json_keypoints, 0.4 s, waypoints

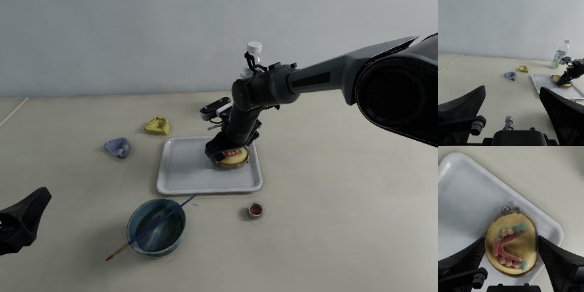R 410 -45 26, 25 18 -95, 61 -80 0, 90. L 177 292 184, 96 -7 -26, -5 -100 8, 100. Camera -7 -18 464, 71 0 -71, -2 -100 -2
{"right": {"points": [380.6, -66.9, 140.7, 376.5, -1.0, 26.2, 443.5, -88.9, 26.6]}, "left": {"points": [61.2, 299.6, 215.0, 174.0, 231.9, 188.8, 179.9, 351.2, 179.6]}}

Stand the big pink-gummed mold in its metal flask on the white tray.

{"right": {"points": [379.2, -69.7, 131.3, 372.7, 0.4, 17.2, 444.8, -95.3, 17.2]}, "left": {"points": [72.7, 298.5, 220.9, 183.6, 231.6, 186.2, 189.0, 351.1, 179.7]}}
